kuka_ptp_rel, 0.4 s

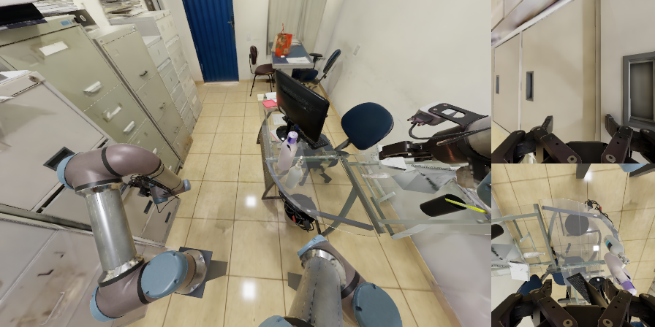R joints 44 -127 111 -95 -71 -40, 370 -369 433, 48 -2 -88, 3 100 -1, 87. L joints 117 -32 111 -198 -40 37, 380 884 -83, -7 82 -57, -4 57 82, 87. Camera 57 26 771, 58 12 -80, 13 -99 -5

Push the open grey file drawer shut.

R: GRIP(87.6)
L: PTP_REL {A1 0.15, A2 0.15, A3 -0.25, A4 -0.06, A5 -0.06, A6 0.20}
